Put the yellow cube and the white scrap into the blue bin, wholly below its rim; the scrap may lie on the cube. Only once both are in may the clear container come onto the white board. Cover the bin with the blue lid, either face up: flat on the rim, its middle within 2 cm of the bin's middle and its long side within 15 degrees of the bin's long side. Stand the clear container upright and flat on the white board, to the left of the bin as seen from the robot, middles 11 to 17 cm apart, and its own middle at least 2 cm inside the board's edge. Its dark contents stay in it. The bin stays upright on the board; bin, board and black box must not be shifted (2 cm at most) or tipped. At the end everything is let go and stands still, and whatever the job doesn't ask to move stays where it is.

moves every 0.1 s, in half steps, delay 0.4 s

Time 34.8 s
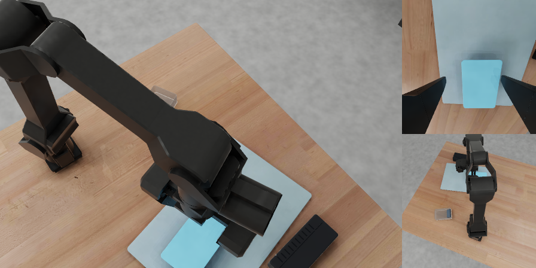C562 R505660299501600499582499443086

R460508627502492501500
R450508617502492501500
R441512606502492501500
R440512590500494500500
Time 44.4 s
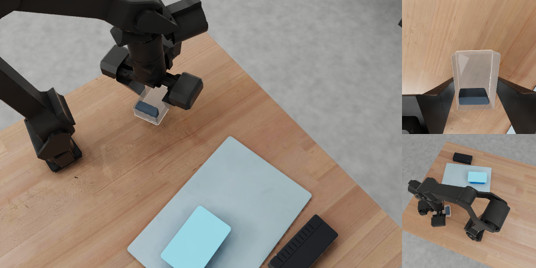C562 R483664358502600499589498455052

R619500414498516499490
R619506391500516500490
R609512377500516500490
R590520370500514500490
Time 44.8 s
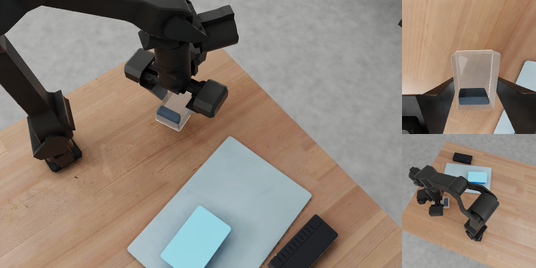C562 R497662352502600499586498450052

R567522377500512500490
R545520399498510499490
R525514436
R509506474
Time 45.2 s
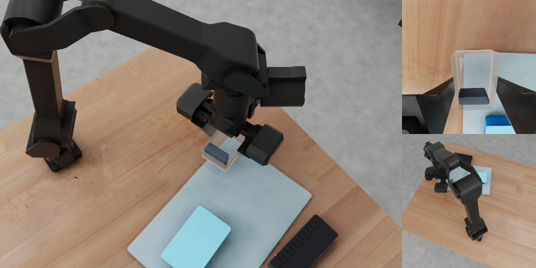C562 R519664330501600499580498440052

R504500495
hold
hold
hold
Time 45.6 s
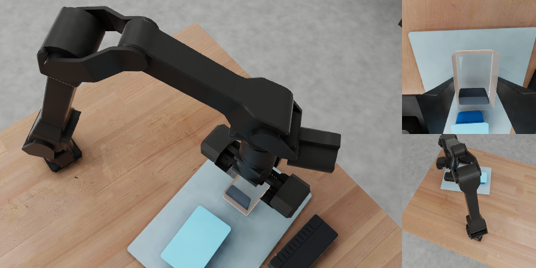C562 R527668314501600499577498436052

R500504500
R500506497
R500508497
R498510499
R500510497
R500508500
R498504499
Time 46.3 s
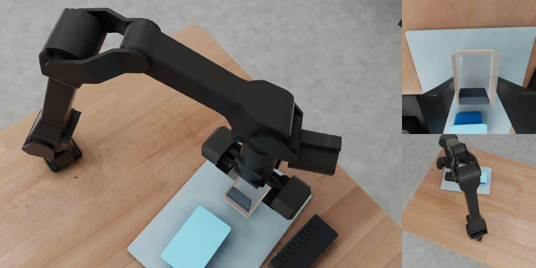C562 R527669313502600499577498436052

hold
hold
hold
R501500498498500499534
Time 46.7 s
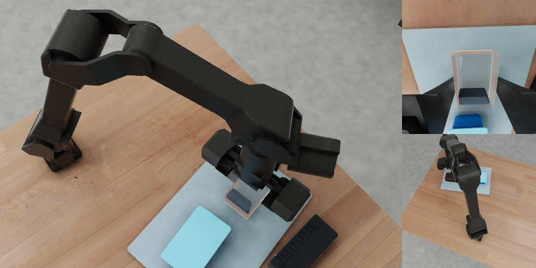C562 R527670313502600499577498436052

R500502500498500499534
R500500500500500500524
hold
hold
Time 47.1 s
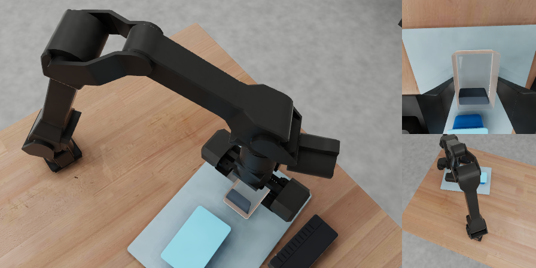C562 R527670313502600499577498436056

hold
hold
hold
R500490500
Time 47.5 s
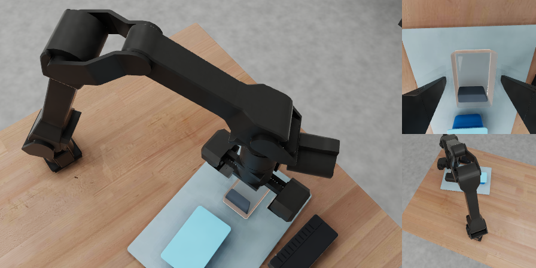C562 R527670313502600499577498436086

R499476502
R500470500
R500468500
R501472498
R501470498
R500468500
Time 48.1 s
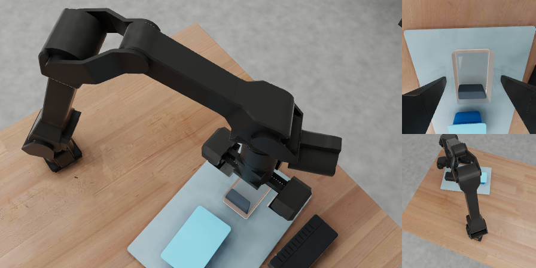C562 R527668313502600499577498436086

R500468500
R500470500
R500470500
R500482500
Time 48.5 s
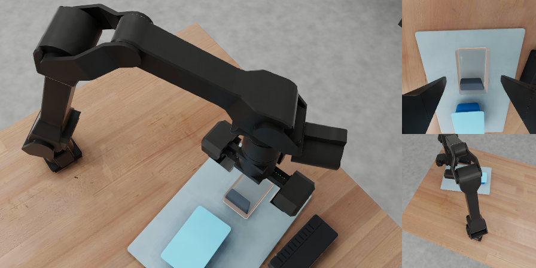C562 R527662313502600499577498436086

R502494501
hold
hold
hold
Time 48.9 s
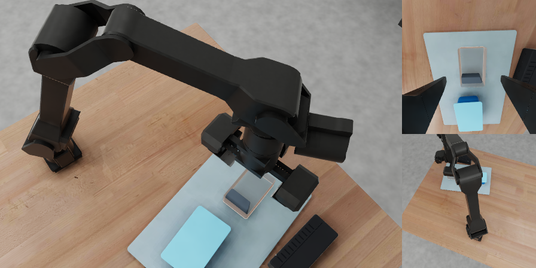C562 R527657313502600499577498436086

hold
hold
hold
hold
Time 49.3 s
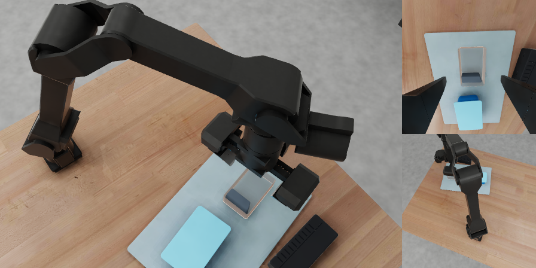C562 R527656313502600499577498436086

hold
hold
hold
hold
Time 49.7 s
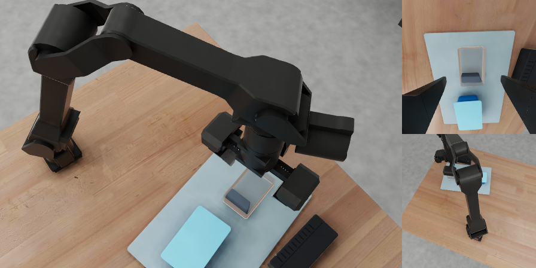C562 R527656313502600499577498436086

hold
hold
hold
hold
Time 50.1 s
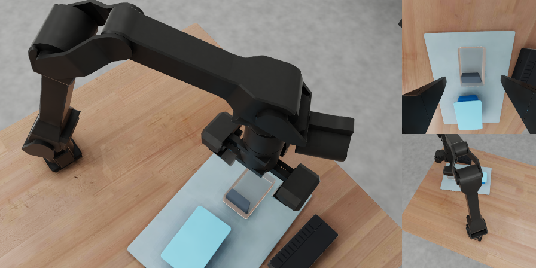C562 R527656313502600499577498436086

done
